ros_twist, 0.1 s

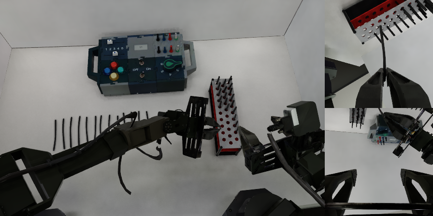R 168 -247 385, 79 22 -57, -23 97 6, 71. L 238 -196 220, 17 -72 -67, 85 -23 47, 3. Camera -31 -39 931, 43 -2 -90, -9 -100 -2

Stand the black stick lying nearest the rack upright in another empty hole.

right_twist: {linear: {x: 0.000, y: 0.000, z: 0.000}, angular: {x: 0.00, y: 0.00, z: 0.00}}
right_gripper: {position: 0.071}
left_twist: {linear: {x: -0.016, y: -0.068, z: 0.000}, angular: {x: 0.03, y: 0.63, z: 0.24}}
left_gripper: {position: 0.000}
